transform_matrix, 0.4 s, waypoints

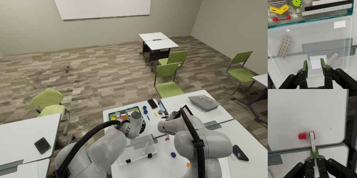R 440 -305 37, 0 0 -100, 34 -94 0, 8. L 352 9 131, 0 0 -100, 34 -94 0, 39. Camera -55 5 1137, 70 4 -71, 7 -100 1
right matrix: 0.941 0.339 -0.001 0.440 0.339 -0.941 -0.003 -0.305 -0.002 0.003 -1.000 0.037; gripper: 0.008
left matrix: 0.940 0.342 -0.003 0.352 0.342 -0.940 -0.002 0.009 -0.004 0.001 -1.000 0.131; gripper: 0.039

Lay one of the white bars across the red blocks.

right matrix: 0.941 0.339 0.000 0.440 0.339 -0.941 0.001 -0.304 0.000 -0.001 -1.000 0.040; gripper: 0.023
left matrix: 0.940 0.342 -0.003 0.353 0.342 -0.940 -0.003 0.009 -0.004 0.001 -1.000 0.131
